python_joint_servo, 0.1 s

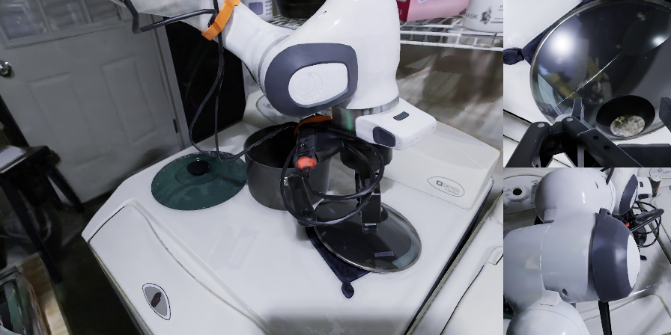R joints 8 28 -35 -108 15 138 22, 599 -286 58, 7 -14 -99, 81 59 -2, 76. Camera 214 -461 439, 51 65 -56, 74 -66 -8
arm.servo_j([0.145, 0.497, -0.616, -1.885, 0.259, 2.409, 0.378])
arm.gripper.move(0.076)

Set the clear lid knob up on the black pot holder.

arm.servo_j([0.183, 0.420, -0.655, -1.890, 0.205, 2.337, 0.410])
